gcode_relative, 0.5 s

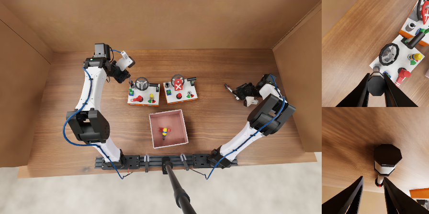R 417 -459 29, 44 26 -86, -56 83 -3, 37. L 450 204 194, 35 -38 -86, -76 -65 -2, 23. Camera 31 33 899, 31 -1 -95, -2 -100 0

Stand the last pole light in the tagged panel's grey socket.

T1 G91 G1 X0.2 Y0.1 Z-0.3 A0.2 B0.2 C-0.1 S0.0
T2 G91 G1 X0.4 Y-0.7 Z-4.7 A0.1 B0.6 C-0.1 S0.0
